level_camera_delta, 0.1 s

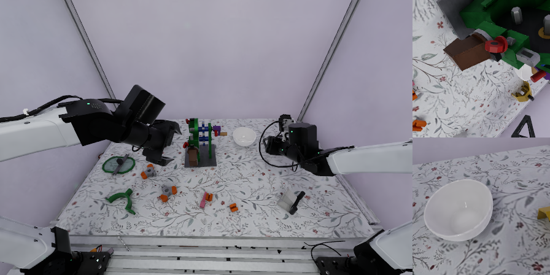R 264 457 478, -17 47 86, 98 20 8, 52. L -110 353 355, 40 77 50, 29 -62 73, 82. Camera 598, -1 67 74, 100 2 0

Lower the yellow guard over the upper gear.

R513493513512491500501 L500500500500500500499
